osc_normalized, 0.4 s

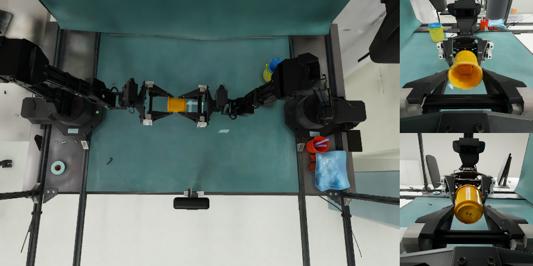R -1 47 116, 0 99 15, 100 0 1, 49. L -1 86 126, -1 -98 -20, -100 0 1, 57. Camera -257 -21 941, 18 0 -98, 0 -100 0

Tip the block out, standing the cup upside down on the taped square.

[0.017, -0.018, -0.040, -0.061, 0.000, -0.014, -0.13, 0.002, 0.061, -0.002, 0.039, 0.000, 0.002, -1.00]
